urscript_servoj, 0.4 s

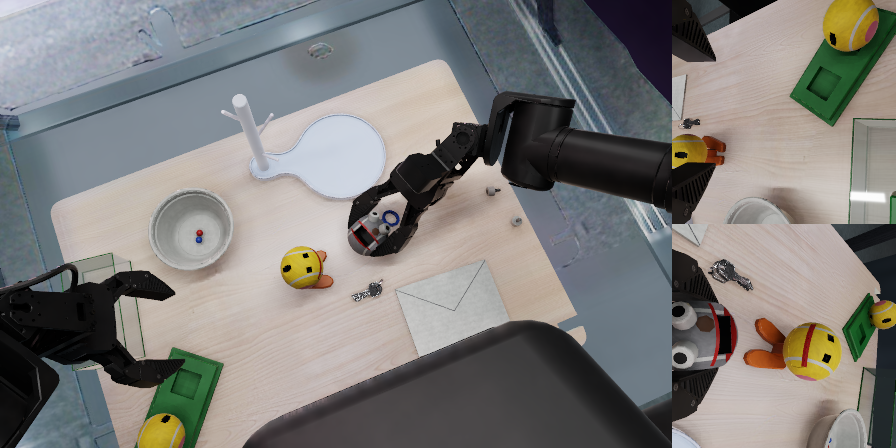R joints -32 -51 72 -76 -19 -18 57, 310 -115 34, -23 72 -66, 96 27 -4, 57. L joints -86 81 -107 -137 -148 -39 50, 263 201 181, -19 -46 -87, 98 -13 -15, 92. Camera 146 8 904, 23 -10 -97, -38 -92 0
servoj([-0.5609, -0.8820, 1.2522, -1.3261, -0.3394, -0.3086, 1.0004]) # right
rq_move(120) # right
servoj([-1.4994, 1.4184, -1.8605, -2.3967, -2.5852, -0.6749, 0.8692]) # left
rq_move(38) # left

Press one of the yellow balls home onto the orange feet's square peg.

servoj([-0.5593, -0.8841, 1.2524, -1.3298, -0.3387, -0.3078, 0.9993]) # right
rq_move(38) # right
